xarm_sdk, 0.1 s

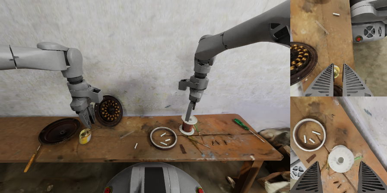R 435 -230 141, 1 1 -100, 84 -54 0, 118. L 322 323 169, 0 0 -100, -99 10 0, 27. Base. Camera -126 27 595, 86 2 -51, 1 -100 -2
right.set_servo_cartesian([434.7, -229.8, 141.0, 180.0, -0.9, 57.1])
right.set_gripper_position(834)
left.set_servo_cartesian([321.7, 323.0, 169.2, -179.9, 0.2, -95.9])
left.set_gripper_position(192)
base.move(0.0, 0.0, 0.0)

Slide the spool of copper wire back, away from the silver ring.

right.set_servo_cartesian([434.7, -232.0, 139.7, 179.9, -0.7, 57.0])
right.set_gripper_position(850)
left.set_servo_cartesian([321.8, 323.0, 169.0, -180.0, 0.2, -95.9])
left.set_gripper_position(200)
base.move(-0.1, 0.0, 0.0)
